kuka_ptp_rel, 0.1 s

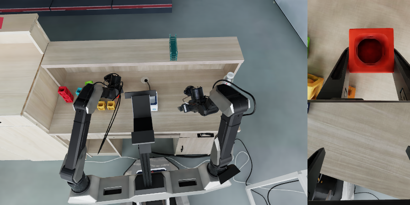R joints 14 95 -26 -30 -2 -1, 326 -256 140, 54 18 -82, 22 -97 -6, 106. L joints -23 136 -91 -7 26 -24, 532 182 68, 64 13 -76, 20 -98 0, 44. Camera -190 -30 1108, 50 -3 -87, -10 -99 -2

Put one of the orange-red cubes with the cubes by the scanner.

L: PTP_REL {A1 -0.04, A2 -0.23, A3 0.03, A4 0.15, A5 0.02, A6 0.01}
L: GRIP(29.7)
